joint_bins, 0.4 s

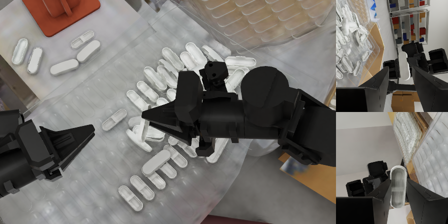R joints 4 76 50 12 -18 91, 197 -15 259, 26 94 -23, -15 -20 -97, 17. L joints 8 59 35 15 19 -79, 190 86 259, 36 -92 -15, -8 -19 98, 29. Camera 7 -19 829, 32 -4 -95, -17 -99 -2

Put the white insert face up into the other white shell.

133 142 122 190 119 125 41 106 129 125 159 126 94 85
